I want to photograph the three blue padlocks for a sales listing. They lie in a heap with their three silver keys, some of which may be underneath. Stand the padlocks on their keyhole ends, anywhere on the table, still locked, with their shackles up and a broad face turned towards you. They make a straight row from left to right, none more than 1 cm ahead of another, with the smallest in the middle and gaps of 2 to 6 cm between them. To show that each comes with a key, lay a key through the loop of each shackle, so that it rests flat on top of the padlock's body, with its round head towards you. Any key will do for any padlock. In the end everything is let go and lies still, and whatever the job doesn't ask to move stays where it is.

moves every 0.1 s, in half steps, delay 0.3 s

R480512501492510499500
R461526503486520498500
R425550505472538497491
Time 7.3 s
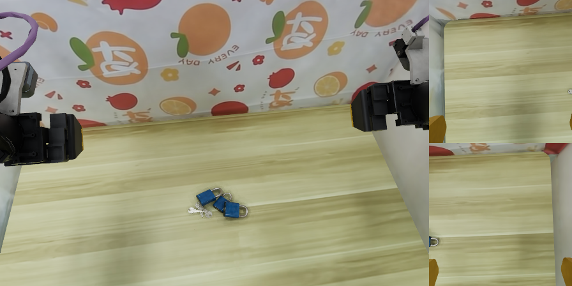C557 R570602330492588546600504508093 L434601315494587549600503508093

R407568502460556495491
R395582501452574496488
R398582495448586496492
R398572493450592498489
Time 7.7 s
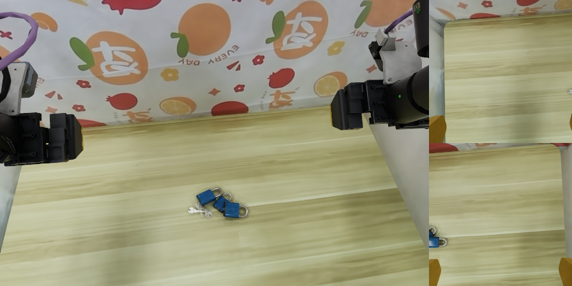C557 R560607331494591540600505503087 L434601315494587549600503508093

R397568487451594502493
R391570482449592506490
R382572475446588513493
R372572474445584521489
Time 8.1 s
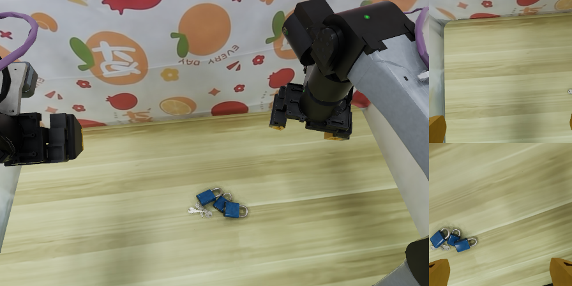C557 R539622335503599515596502471073 L434601315494587549600503508093

R367570471444582525492
R363568471446580531489
R354568476447578536493
R371574468452564528493
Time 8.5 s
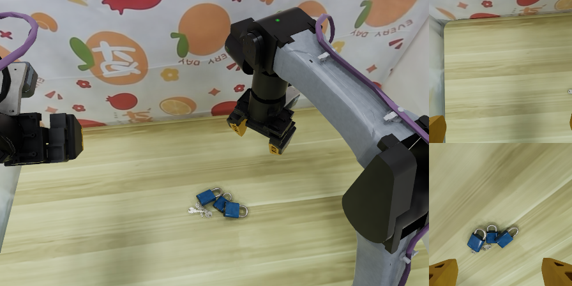C557 R520636337497600493578498437060 L434601315494587549600503508093

R390584458455552521500
R430576445459532507500
R459564442464518498500
R479536461474510497500
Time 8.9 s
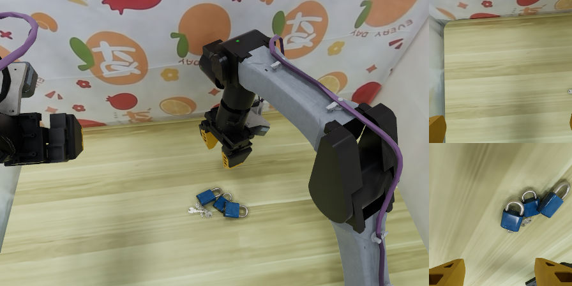C557 R501649335478595476554492416050 L434601315494587549600503508093

R490518468480506498500
R495508475484506498500
R499508474484504496500
R499508474484504496500
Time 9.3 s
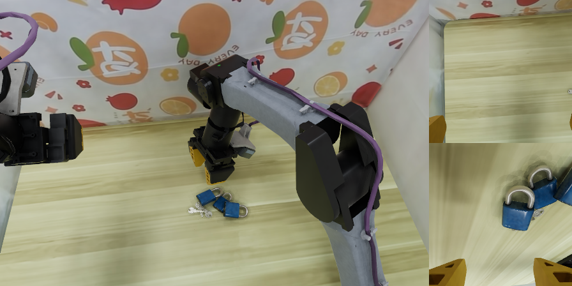C557 R494658330474591468547483413049 L434601315494587549600503508093

R501506474484502496500
R501506472484502496500
R501506472484502496500
R501506472484502496500
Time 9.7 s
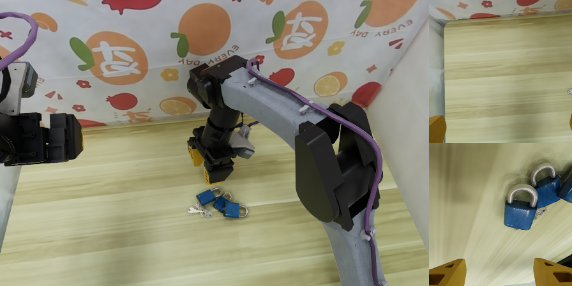C557 R494658330473591469546483413049 L434601315494587549600503508093

R501506472484502496500
R501506472484502496500
R501506474486502496500
R503506478489502495500
R504502480491500495500
R506500485493500495500
R506500487493500495500
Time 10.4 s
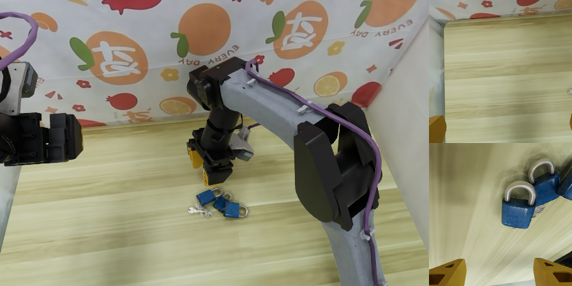C557 R493658329472590467545482413049 L434601315494587549600503508093

R506500487493500495500
R506500487493500495500
R506500487493500495500
R506498487493500495500
R505498489494500497500
R505496491
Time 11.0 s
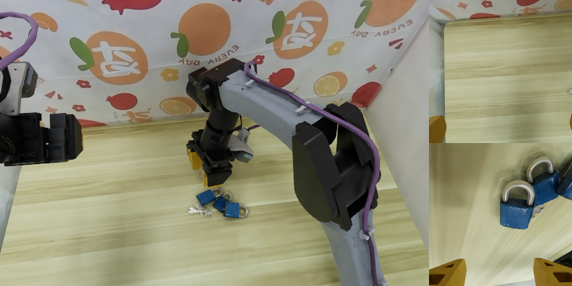C557 R493659329473590466545480413049 L434601315494587549600503508093

R505496493
R505496493
R505496493
R508514487493500493500
R513530479487500490500
R515544476483500488500
R517550474483500488500
R515542478487500490500
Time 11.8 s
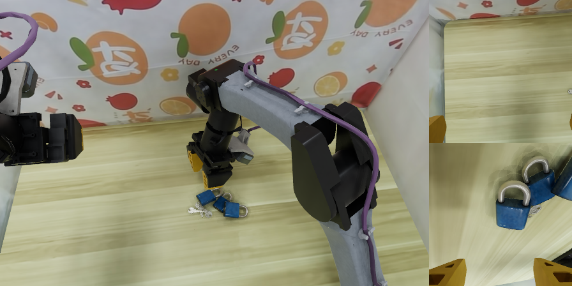C557 R493660328473589464545478413049 L434601315494587549600503508093

R508524485491500493500
R503520492495500495500
R500518496
R502520496495500495500
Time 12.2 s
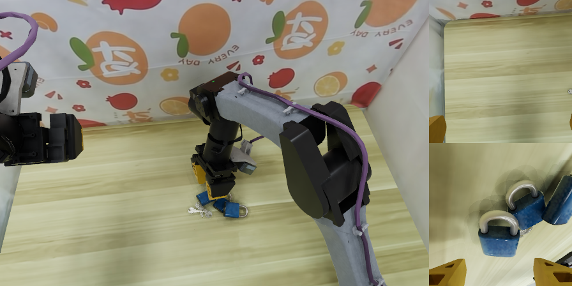C557 R496666324479587457543469415049 L434601315494587549600503508093

R502518496
R502520496
R502516496496500498500
R502518496496500498500
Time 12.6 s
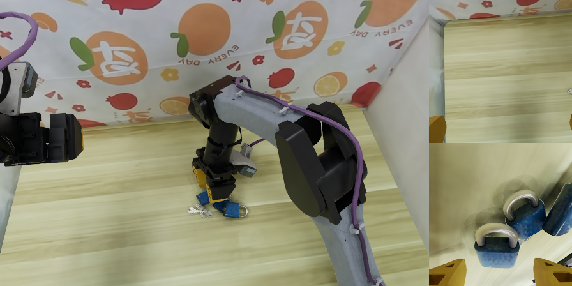C557 R496669323480587454543466416049 L434601315494587549600503508093

R500516498
R500512498
R500508500
R500508500
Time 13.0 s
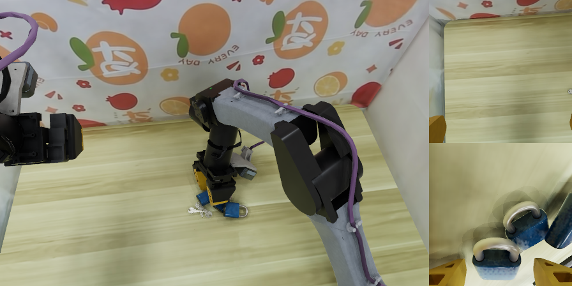C557 R497671322481586453542463417049 L434601315494587549600503508093

R500508500
R500508500
R500508500
R500508500
R500508500
R500508500
R500508500498500498491
R500508500498500498491
R502506500500500498482
R502506500500500498482
R502504500500500498482
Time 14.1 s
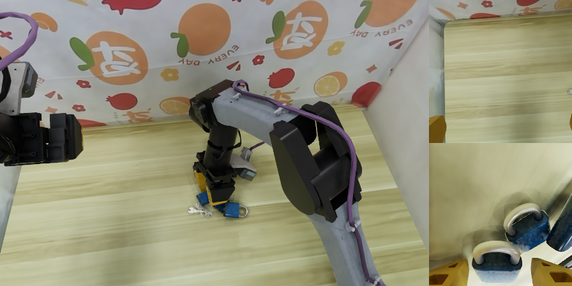C557 R497671322481586452542463417043 L434601315494587549600503508093

R504504500500500498491
R504504500500500498491
R504504500500500498491
R504504500
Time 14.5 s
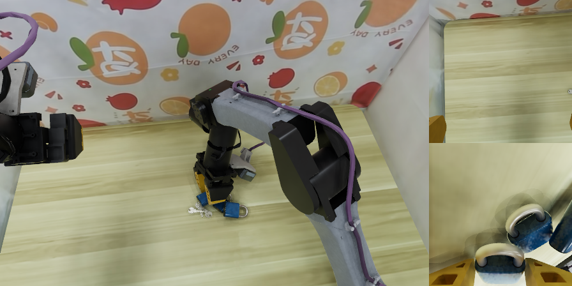C557 R497672322481585452542462417034 L434601315494587549600503508093

R504504500
R504504500
R504504500
R504504500
R504504500
R504504500
R501480504502498496490
R501458508
R501424510519486480490
R505392509535474464490
R504392517557456447490
R509408527571446434490
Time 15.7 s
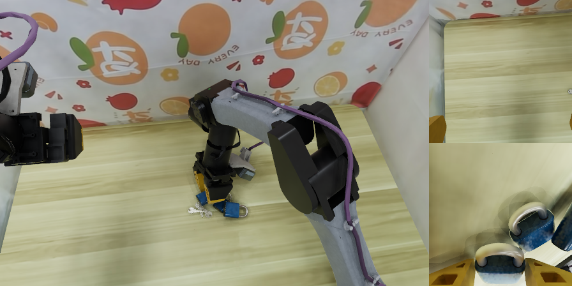C557 R496671323482586452542463417034 L434601315494587549600503508093

R516434546581442432490
R531454560588440428490
R539460571593438433490
R529452586600432442490
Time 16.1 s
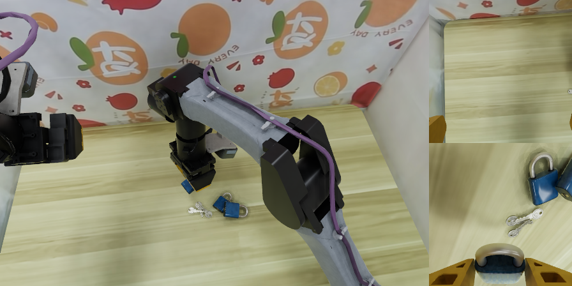C557 R487659327503598479556481420034 L434601315494587549600503508093

R507438602608422461490
R477404620619414483490
R453378631625408502490
R434366639628406512490
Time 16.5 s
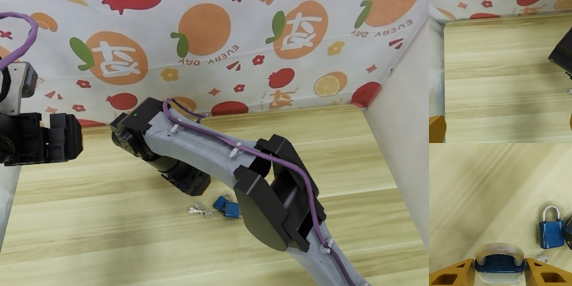C557 R491665329536592517575482436034 L434601315494587549600503508093

R423380648623412517490
R421392651623414519490
R432400643608430522490
R445398636600442523490
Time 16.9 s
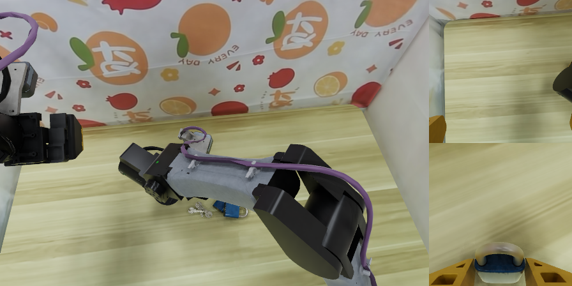C557 R491666338523575562596494472034 L434601315494587549600503508093

R464398614582458522490
R472398591568472521490
R473398569554484519490
R470400549542492519490
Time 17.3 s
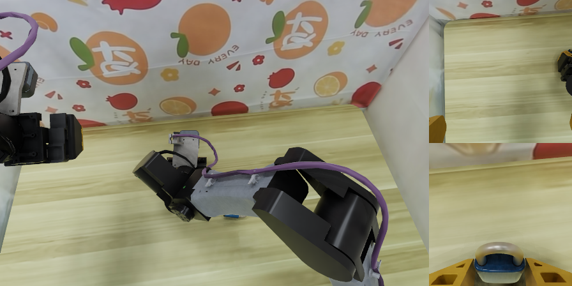C557 R485668348499557582600501500034 L434601315494587549600503508093

R475404537534498520490
R484414532528502520490
R490422529524502517490
R493426527522504517490
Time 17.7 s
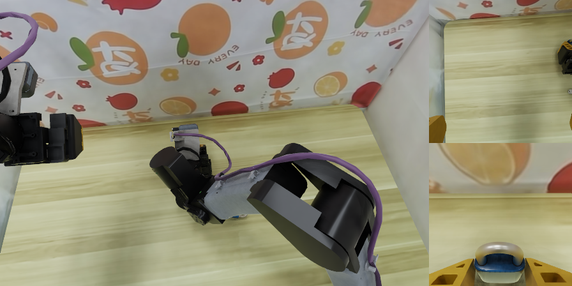C557 R483666355489545589599501512034 L434601315494587549600503508093

R493426525522504517490
R495426526522504517490
R495426528522504517490
R495428526522504517490
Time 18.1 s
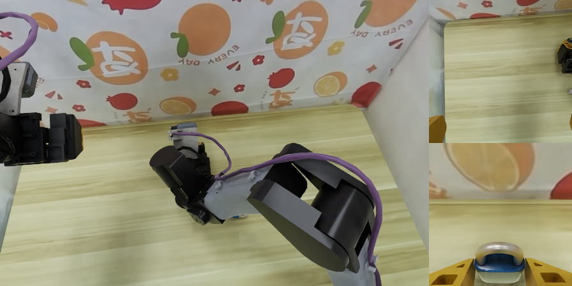C557 R482665355488543589599502513034 L434601315494587549600503508093

R495426526522506517490
R495428526522506517490
R495428526522506517490
R495428526522506517490
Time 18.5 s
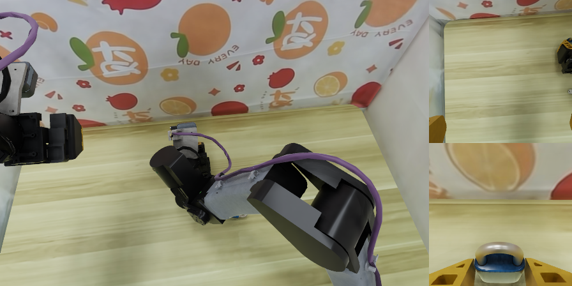C557 R482665355487543589599501513034 L434601315494587549600503508093

R495428528522506517490
R495428528522506517490
R495428526522506517490
R495428526522506517490
R495428526522506517490
R495428528522506517490
R495428528522506517490
R497430526520506517490
R497432524520506517490
R497434524518506516490
R497434524518506516490
R497434524518506516490
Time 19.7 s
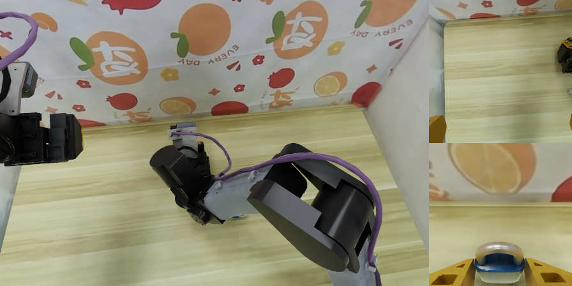C557 R482664355487542590599502514034 L434601315494587549600503508093

R497434524518506516490
R497434524518506516490
R497434524518506516490
R497434524518506516490
R497436522518506516490
R498440520516506514490
R498448514513504512490
R499454512511504509490
R499456510511504509490
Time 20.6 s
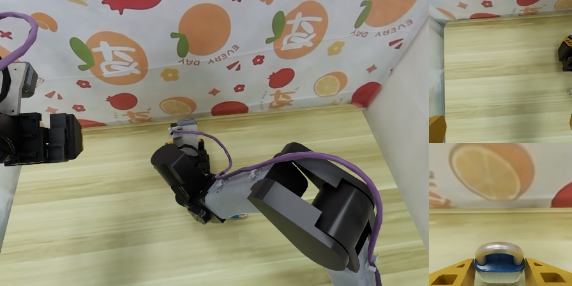C557 R482662357486539591599504513034 L434601315494587549600503508093

R499456510511504509490
R499456510509504507490
R499458510509504507490
R499458508509504507490
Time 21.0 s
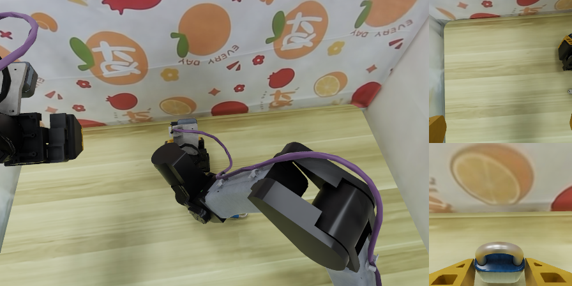C557 R481661357486538591599505513034 L434601315494587549600503508093

R499458508509504507490
R499458508509504507490
R499458508509504507490
R499458508509504507490
R499460508509504507490
R497464508507502507490
R497476506505502507490
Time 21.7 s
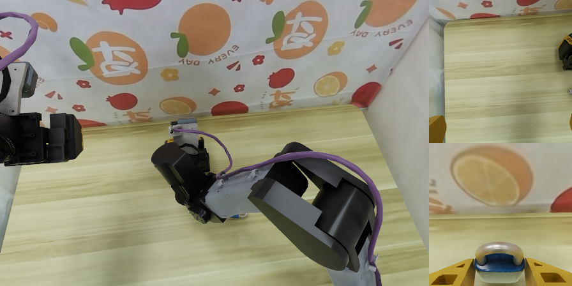C557 R482661357486537592599505513034 L434601315494587549600503508093

R498508504496502501490
R498530502490500497490
R498530502490500497490
R500548498487500492490
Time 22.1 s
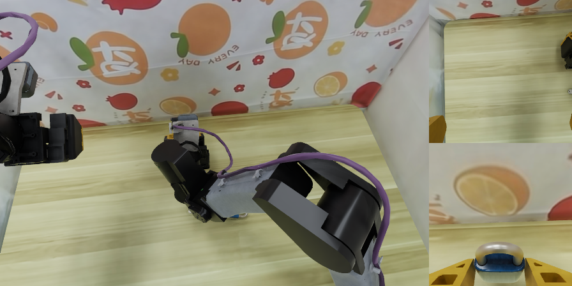C557 R482657358487534593599506512034 L434601315494587549600503508093

R500562496483500490490
R500572496481500490490
R501572494481500490490
R503580492481500488490
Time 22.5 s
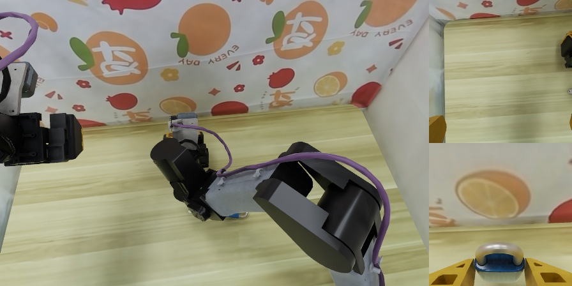C557 R481657359487534593599507512034 L434601315494587549600503508093

R505584493481500488490
R503582494483500488490
R503580494483500490490
R503576494483500490490
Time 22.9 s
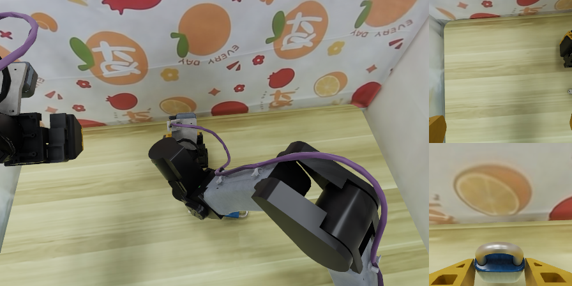C557 R481658359488536592599506511034 L434601315494587549600503508093

R503574492483500490490
R503570492485498490490
R503566492485498492490
R505564493487498492490
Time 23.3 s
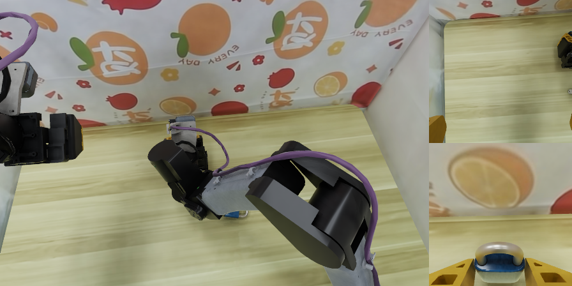C557 R481661359489538592599504511034 L434601315494587549600503508093

R503562492487498492490
R503562492487498492490
R503562492487498492490
R503562492487498492490
R503562492487498492490
R503554492487500492490
R501534494490498497490
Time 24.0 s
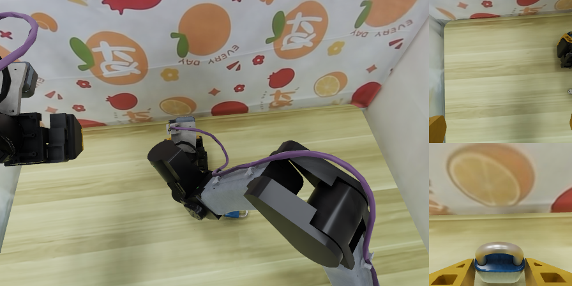C557 R481663359489539591599503511034 L434601315494587549600503508093

R498512498
R498512498
R498512498
R498512498
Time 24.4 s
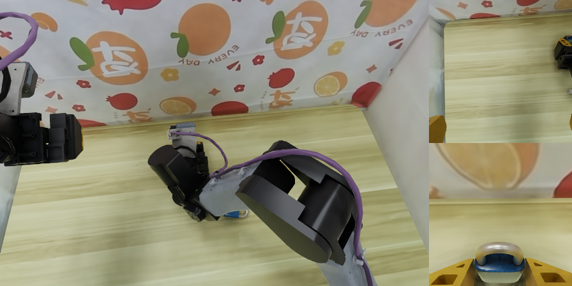C557 R482668358490543590599501510034 L434601315494587549600503508093

R498512498
R499512496
R500512496
R500512496
R500512496
R500512496
R500512496
R500512496
R500512496
R500510496
R500510496
R500510496496500498520
R500510496496500498520
R500510496498500498515
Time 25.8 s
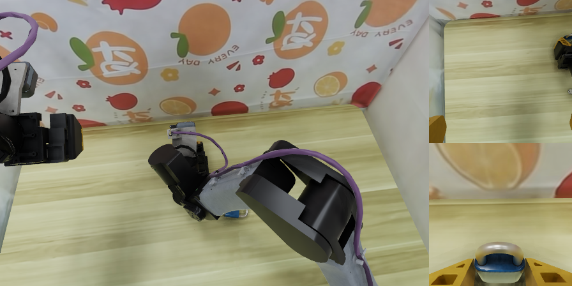C557 R481668358490543590599502511034 L434601315494587549600503508093

hold
hold
R500494500
R500472496504500502500
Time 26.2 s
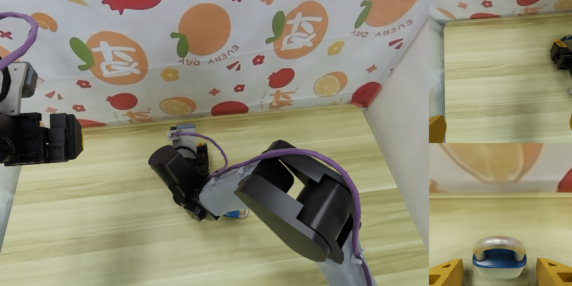C557 R481670358489545589599501511053 L434601315494587549600503508093

R501450490507500507500
R502424484507498509500
R503398476508498513500
R510366455495500505500
R516352434480502498500
R558370423469504492500 L520512502496510501500
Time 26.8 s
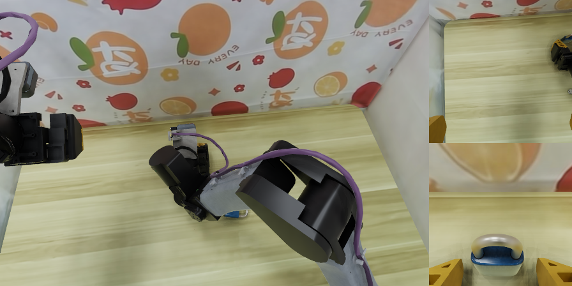C557 R482669357489545589599501511053 L434601315494587549600503508093

R594392425465504490500 L540524505491518505500
R639430433463506487500 L574548507483534510492
R662456442463506487500 L596566508478546515492
R674472445463506487500 L610576510477554521490
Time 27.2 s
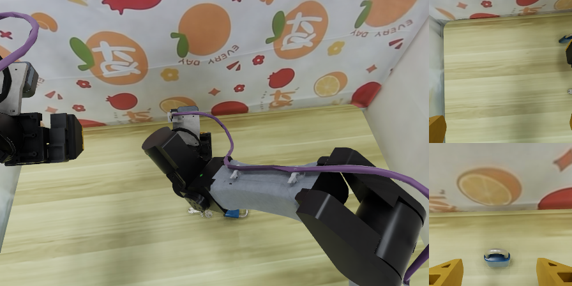C557 R485648351489550586599505510053 L435601315495587549600503506093

R668470442465504490500 L611580516477558525494
R657464441467500492500 L610584520480562532491
R653462439467498490500 L610586524482562534494
R653466437467496490500 L610586524487564537491
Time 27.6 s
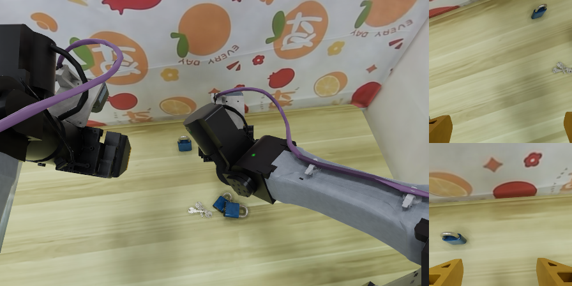C557 R508637346495564577600504504053 L453611315503592539597506478082

R649466434465494490500 L612584526491564537494
R643460435467492492500 L612584526495566540491
R637448439470488494500 L612586526497568542494
R633444438472486497500 L612586526503570543491
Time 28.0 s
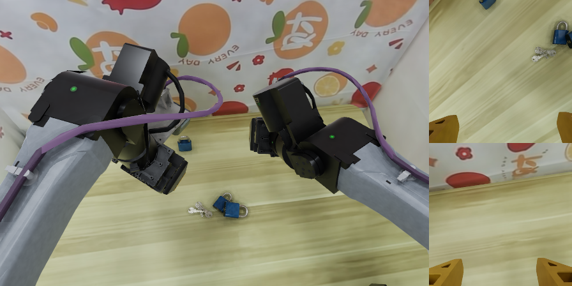C557 R534630341500574567600504496053 L474624317501596527581515444072

R629444436472486499500 L611584528505572541494
R617448436472482499500 L613578530511572540491
R607454437472480500500 L617572535515574538494
R573472447474478501500 L598572520512568536494
